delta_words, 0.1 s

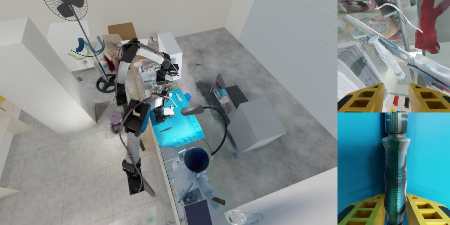R -65 914 543, -2 100 2, 31 3 -95, 20. L -84 873 873, -29 93 22, 4 24 -97, 26. Camera 930, 0 84 55, 100 0 0

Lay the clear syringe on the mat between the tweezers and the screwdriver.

R right 2 down 10 near 5 tipnear 2 tipright 1 close 20 L left 6 down 6 away 9 tipaway 2 ccw 2 open 1
